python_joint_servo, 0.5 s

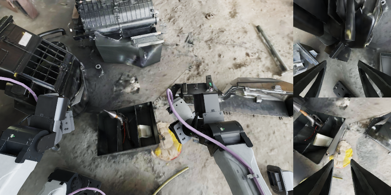R joints 23 90 73 -54 -18 -22, 302 -66 168, 17 40 -90, 76 -64 -14, 37. L joints 5 55 50 -62 -32 -17, 193 357 191, 28 55 -79, 53 -77 -36, 71. Camera 144 2 743, 38 10 -92, 28 -96 1
right.servo_j([0.399, 1.571, 1.273, -0.935, -0.311, -0.391])
right.gripper.move(0.037)
left.servo_j([0.086, 0.965, 0.865, -1.083, -0.560, -0.297])
left.gripper.move(0.071)

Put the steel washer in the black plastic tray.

right.servo_j([0.447, 1.345, 1.353, -1.257, 0.031, 0.098])
right.gripper.move(0.038)
left.servo_j([-0.181, 1.466, 1.195, -0.969, -0.612, -0.778])
left.gripper.move(0.072)
